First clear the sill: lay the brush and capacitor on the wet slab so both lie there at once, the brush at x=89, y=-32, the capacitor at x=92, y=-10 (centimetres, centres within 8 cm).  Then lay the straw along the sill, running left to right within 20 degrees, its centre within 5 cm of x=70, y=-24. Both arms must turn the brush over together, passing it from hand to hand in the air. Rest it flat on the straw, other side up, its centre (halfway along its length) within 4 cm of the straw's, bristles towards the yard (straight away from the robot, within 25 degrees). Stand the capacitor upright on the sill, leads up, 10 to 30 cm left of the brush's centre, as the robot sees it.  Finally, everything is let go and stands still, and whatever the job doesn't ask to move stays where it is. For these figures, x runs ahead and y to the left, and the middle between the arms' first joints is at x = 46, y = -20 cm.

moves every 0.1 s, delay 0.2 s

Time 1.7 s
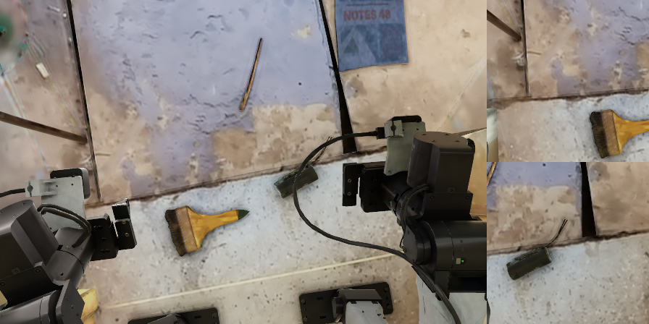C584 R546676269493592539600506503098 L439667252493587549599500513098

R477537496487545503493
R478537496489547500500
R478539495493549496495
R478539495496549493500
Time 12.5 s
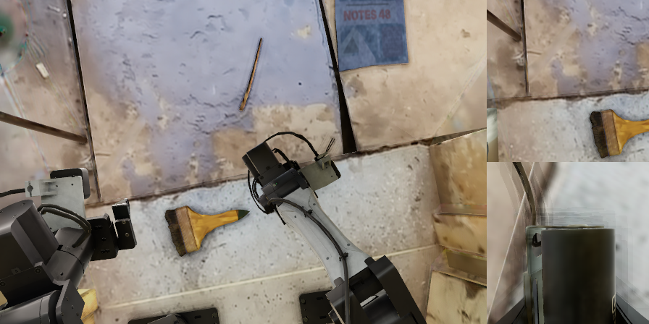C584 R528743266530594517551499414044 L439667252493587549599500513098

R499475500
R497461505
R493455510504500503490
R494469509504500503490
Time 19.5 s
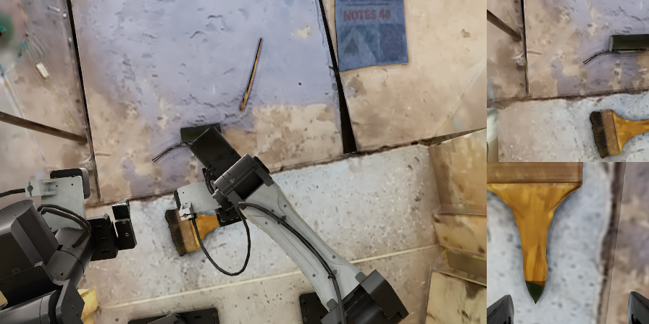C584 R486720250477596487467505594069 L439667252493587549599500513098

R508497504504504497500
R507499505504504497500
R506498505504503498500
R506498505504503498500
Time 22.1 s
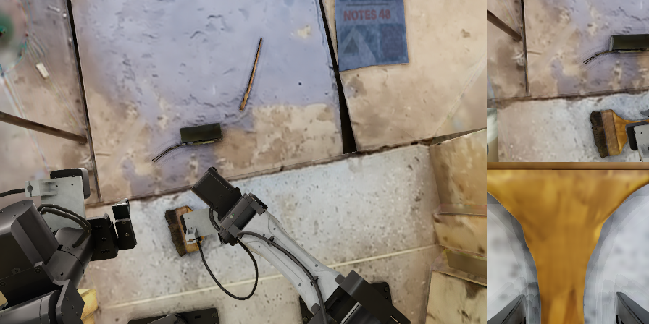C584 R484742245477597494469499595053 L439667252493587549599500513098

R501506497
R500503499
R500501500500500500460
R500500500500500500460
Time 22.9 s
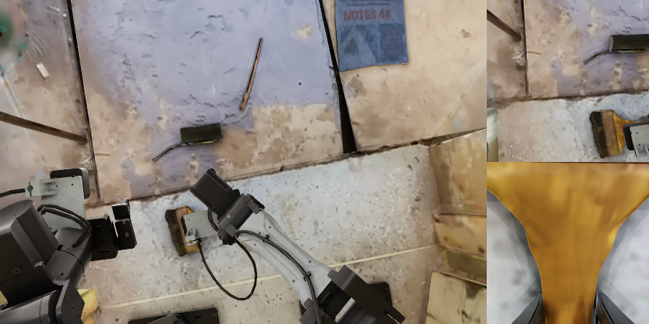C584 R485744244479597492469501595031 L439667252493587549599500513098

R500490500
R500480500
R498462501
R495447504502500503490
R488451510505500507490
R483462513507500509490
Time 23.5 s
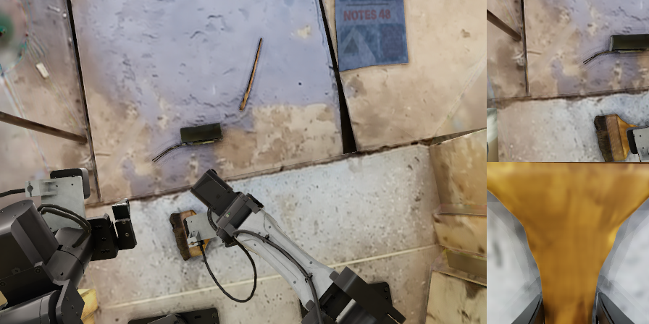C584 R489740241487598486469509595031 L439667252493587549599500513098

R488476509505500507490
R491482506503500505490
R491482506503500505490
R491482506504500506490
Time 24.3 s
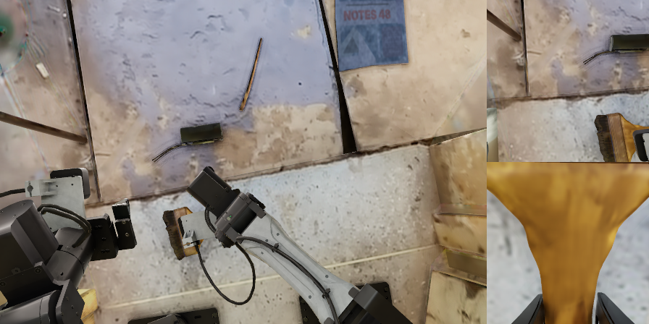C584 R485731245480598492469501595031 L439667252493587549599500513098

hold
hold
R506500506499506500490
R512500513499512499490
R521500523499523498490
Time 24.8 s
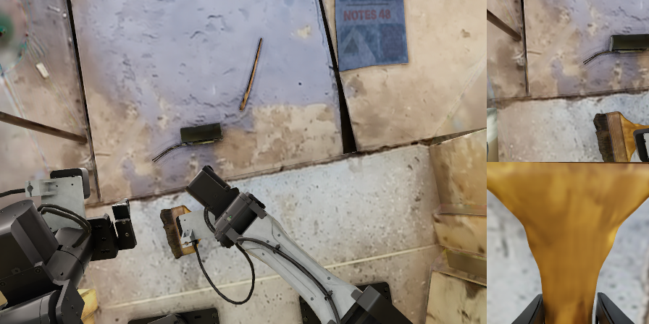C584 R485731245479598493469501595031 L439667252493587549599500513098

R529500531499531497490
R533501534500538496490
R534502535500541495490
R535504533500543495490
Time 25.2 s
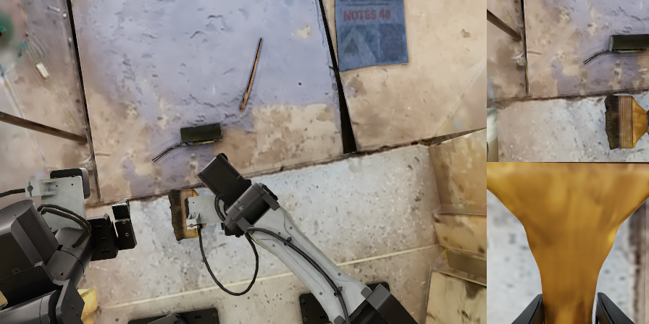C584 R490729253478598497495502600031 L439667252493587549599500513098

R535504534500544495490
R534504533500544496490
R533503533501545496490
R532503534502545497490
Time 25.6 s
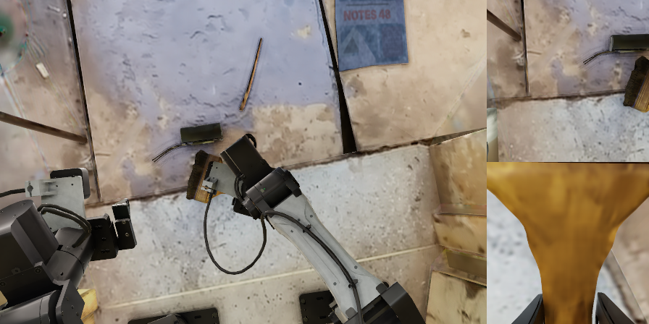C584 R499729262482598504536503593031 L439667252493587549599500513098

R532502536502545497490
R533502537502545497490
R533502539503546497490
R535505540502546497490
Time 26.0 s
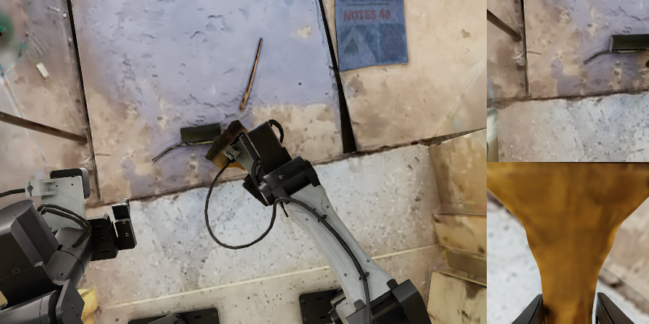C584 R507728271485598512572502569031 L439667252493587549599500513098

R537508540501546497490
R540512542502546497490
R541515543502546497490
R540531540502536496490 L507506509500501499500
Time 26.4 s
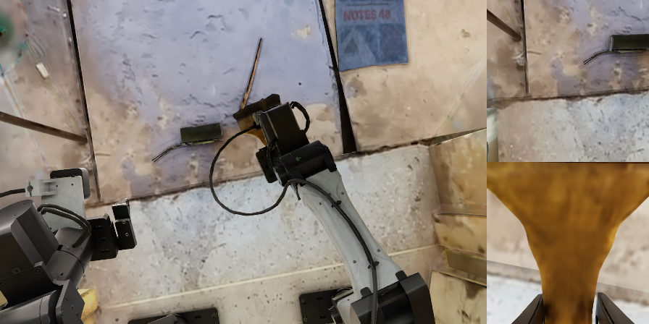C584 R515727282491598519595503531031 L439667252493587549599500513098

R538546536501526496490 L514513518500503499500
R530555521499515495490 L524524530499504498493
R523558507497509494490 L529533536496505497493
R518546495495505493490 L532538539495505496490
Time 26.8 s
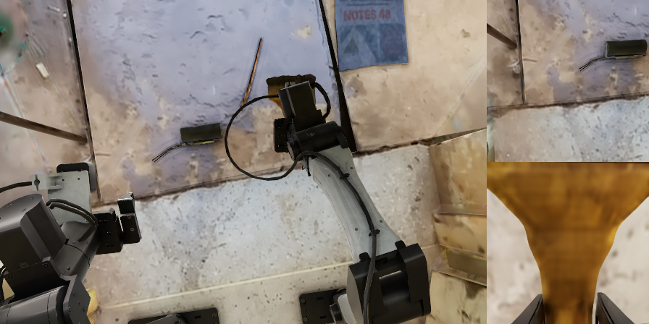C584 R523735296495596526600505502031 L443668257496585552600500508095

R516534491494504493490 L532538540495505496493
R516522493496503494490 L532537539495505497491
R515519495497503494490 L533537539495506497493
R515519494497503494490 L533538539495506497490
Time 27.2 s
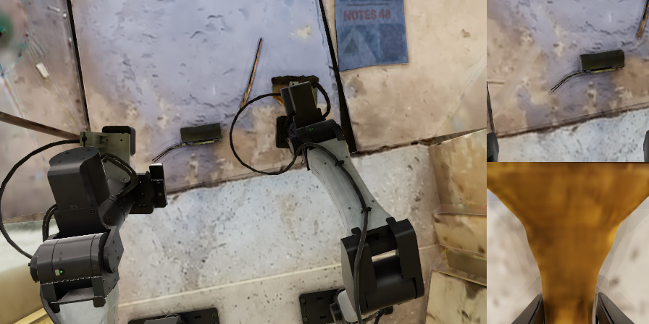C584 R524742296496597525600505500031 L454679272504587550600496499083

R515519494496503494490 L534538539495507497493
R514517494496502495490 L534537539495507497490
R510511496498502496490 L535534540496508496493
R505505498499501498525 L537527544499509496490
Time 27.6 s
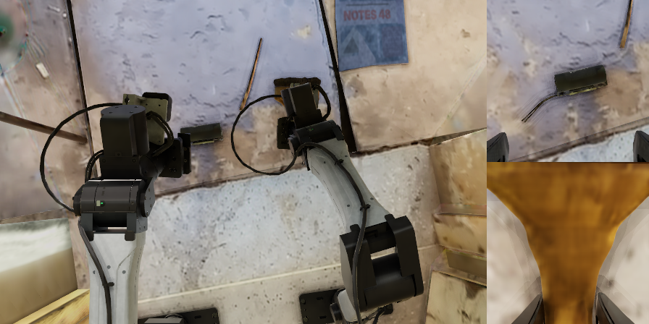C584 R526745295499597523600501499031 L465692285510589544599493492070

R501501501500500499525 L539523545500509495493
R500491500500500500523 L540523545500509495491
R499482500 L540524545499509495494
R498467499500500501506 L541525546499508495491
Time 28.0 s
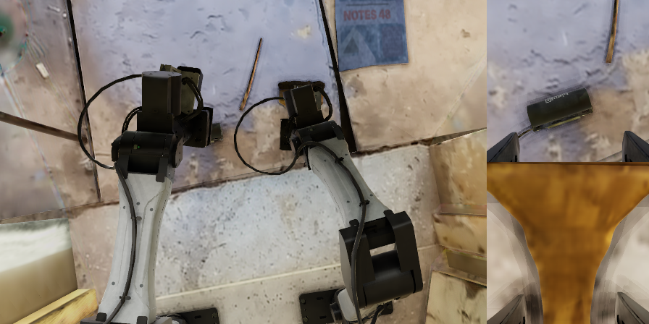C584 R528746295502597522600499498055 L475704299515591540598491484058

R496451503503500501505 L541526545500508495494
R495439504507500502507 L541526543500506496493
R493434503509499503505 L541527543500504497495
R493436496508499503507 L529517528500502497500
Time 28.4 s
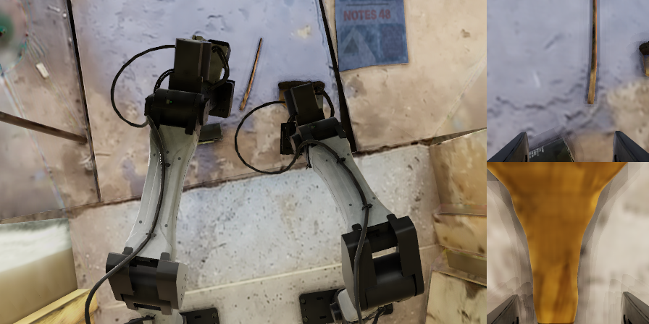C584 R529740290504599515600496497063 L486714315520591537596488477048

R493441490507499503505 L517508513
R492456494506499503500 L507498504
R491470501506499503500 L506493505
R490480504505499502500 L505496504
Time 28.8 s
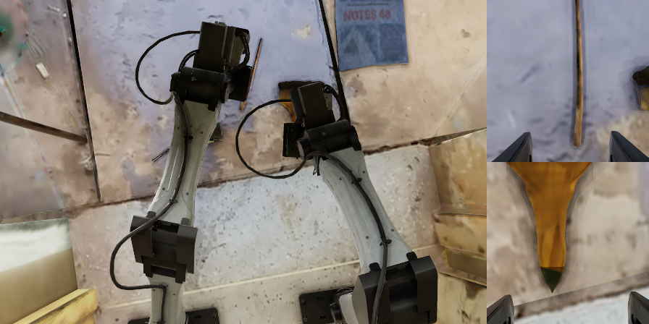C584 R530725287504598518600497496069 L492719321522591536596487475046

R491484502504498502500 L505497503
R491484502504498502500 L505500501
R491484502504498502500 L504503500
R493485503504499502500 L503503500
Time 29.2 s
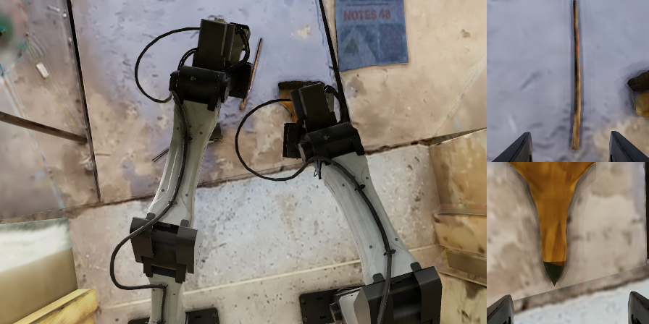C584 R530724287504598519600497496069 L493718322523590537596486475046

R495488502503499502500 L502502500
R498494501
hold
R498501499
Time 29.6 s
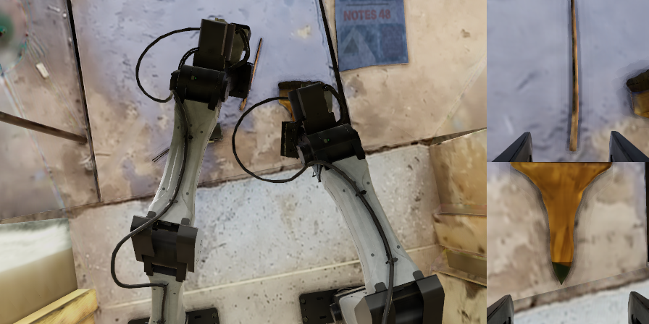C584 R528720288502597523600498497069 L493718322523590537596485475046

R498501499
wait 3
R498514501499500500495 L505513505500500501494
R497527501499500500495 L510526510500500501494
R497534500 L512532511
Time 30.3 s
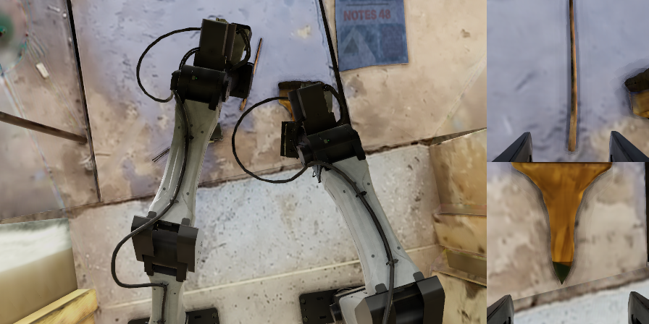C584 R528720288502597523600499497068 L494718322524590537596485475043

R500548493495500499491 L510538508499500501491
R501555493494501498491 L508538508500499501491
R502560491493501498500 L507541506
R503549489492501498500 L503539498497499502500
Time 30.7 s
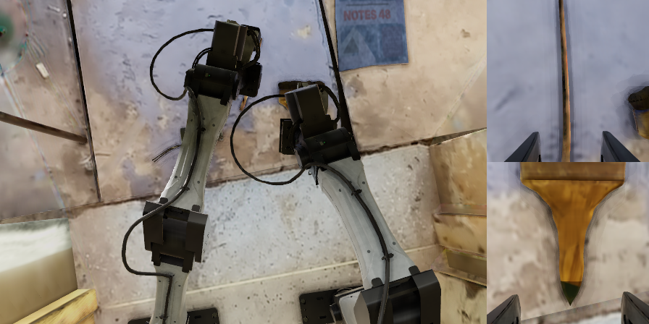C584 R526727292500596529600501498057 L499728327525589539595485473032

R504548489492501498495 L501547493495499503495
R503549492494500498495 L500548493497498503495
R504547490494500498500 L498542493497498503500
R506537486492500498500 L496532490495498503500
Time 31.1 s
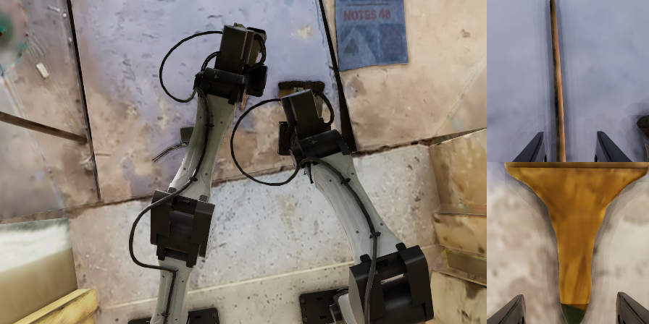C584 R526737293500596529600501498053 L502738328526588540595484472028

R505525487494500498500 L494520492496498503500
R504519490495500499500 L493512495498498503500
R504519489495501498500 L493511495499499503500
R505519489495500498500 L493511495499499503500
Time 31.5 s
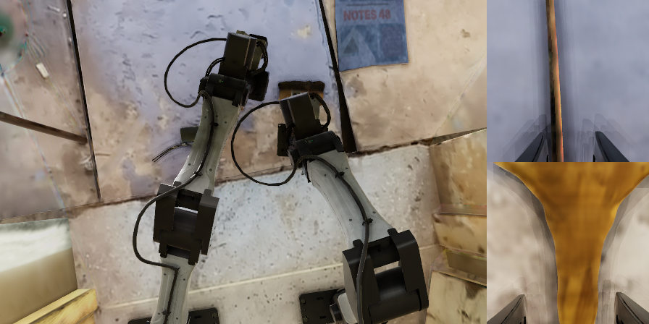C584 R526742292500596527600500498053 L503743327526589537595484473028

R505519489495500498500 L493510495498499503500
R504516490495500499500 L494506496499499502500
R503510494497500499500 L495506496
R501504498499500500460 L495506496498499502473
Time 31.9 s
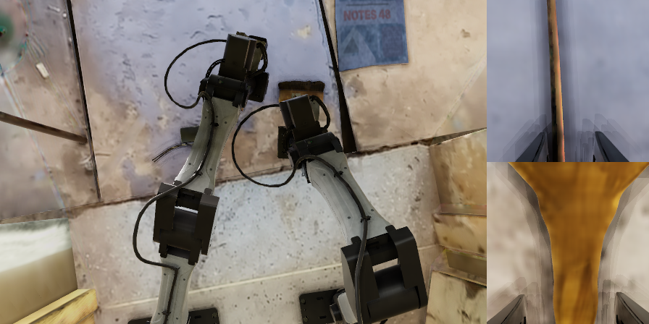C584 R527746290502597523600499498053 L503744327526589538595484473028

R501501500500500500460 L495506496498499502473
R501501500500500500469 L497504496498500501492
R501501500500501500474 L498504497
R501501500500501500474 L498503497
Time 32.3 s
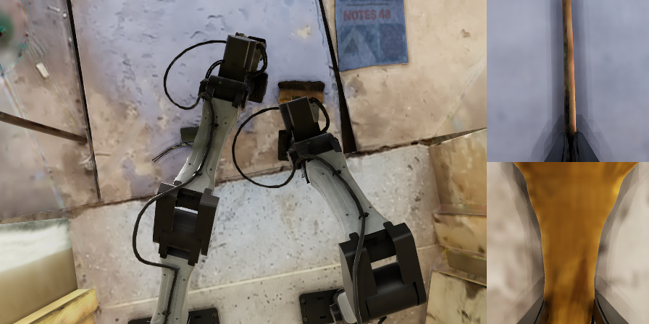C584 R527746289502597523600499498027 L502745327524589538595485474005

R501501500499501500474 L498503497
R501491500 L498493497
R500480500 L498483497
R499463502 L499465499
R498447505 L499448503
R497451511507500502490 L501452510506500499496
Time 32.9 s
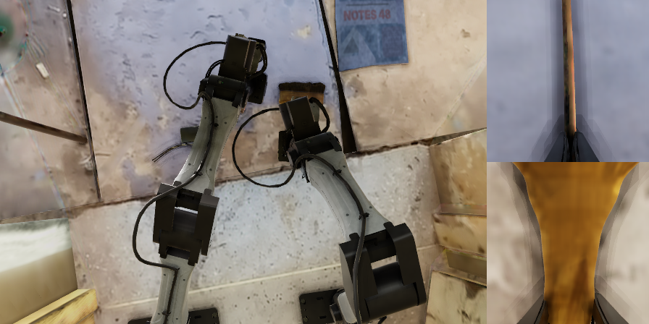C584 R527745287503598518600497498027 L501744323523592532596485475005

R494458519511500503490 L503459516509500498496
R495468518510500503490 L502470511507500498496
R496474515508500502490 L502471511507500498496
R497475514508500502490 L502472511507500498496
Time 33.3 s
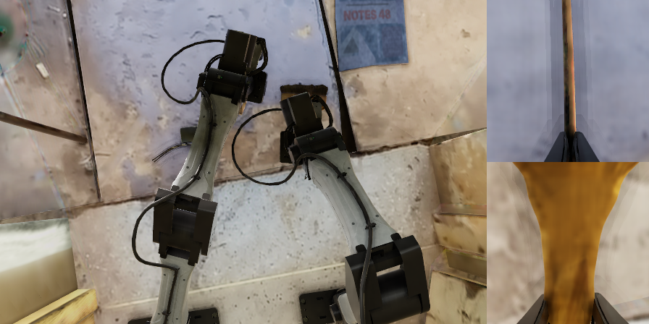C584 R527739286503599516600497498027 L501739323522593531596486475005

R496475514508500502490 L502472511507500498496
R497477512507500502490 L501475509506500498496
R498484507505500501490 L500481505504500499496
R500494502 L500485503503500499496
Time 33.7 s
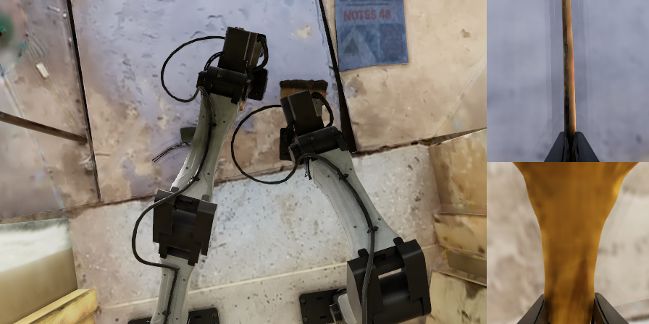C584 R527735289502598521600499498027 L501736325523591534596486475005

L500487503
R501502499 L500491502
R501502499 L499496501
R501502499
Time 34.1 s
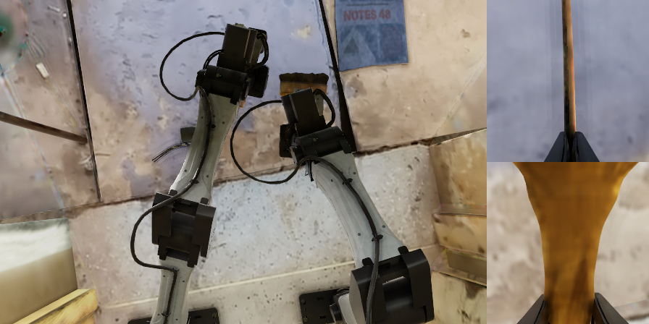C584 R526733290501597523600499498027 L501732326523590536596486474005

R501502499 L500502499
R501502499 L501502499
R501502499 L500502499
R501502499 L500502499
R501501499 L500502499
R501502499 L501502499
R501502499 L500502499
R501501499 L500502499
L500502499
L500502499
L500502499
L500502499
R501496501 L492500489
R501491502 L484498479
R501483506501501502490 L471493463
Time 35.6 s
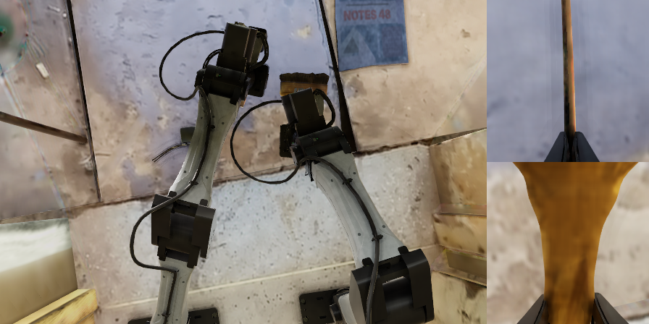C584 R527733289502598522600499498027 L501732325523590537596486474005

R500475513503501504490 L460487455
R498471515507504510490 L456487445500511502496
R498470515509507515490 L458488441501522504496
R497470513509509520490 L474494436501534505496
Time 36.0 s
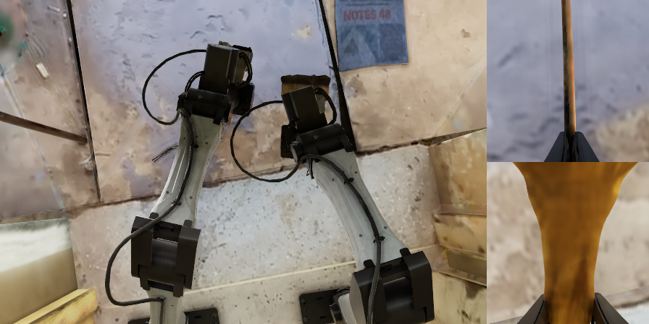C584 R528729289502598521600499497027 L490728311523590536596486474005

R495472510509509522490 L490499433502541506496
R494476507507508524490 L510504432502546505496
R493480503506508525490 L523506433503548505496
R493483501504507525490 L532508435503549503496
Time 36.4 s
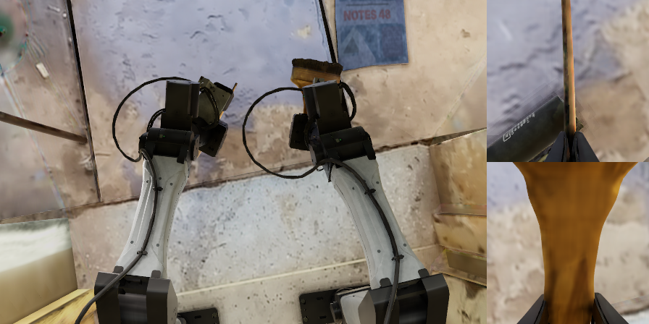C584 R529720294488594532598517488027 L482724289529591529583491445005

R492483500504506525490 L536508434503549502496
R490481501504505526490 L537510432504548500496
R490480500504504527490 L537512430505546499496
R488479500504503527490 L533529438503536499496
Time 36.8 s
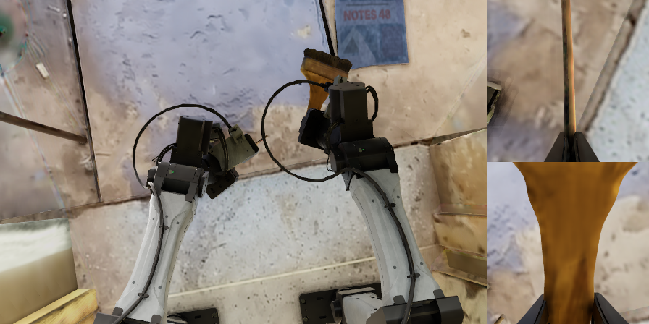C584 R529715296472587540591538481027 L491724269536592517548497413005

R488479499504502527490 L528543449502526498496
R486479498504500527490 L516554465498515499496
R486478497504499528490 L507555475496508500496
R485478497503498528490 L503539485495504500496
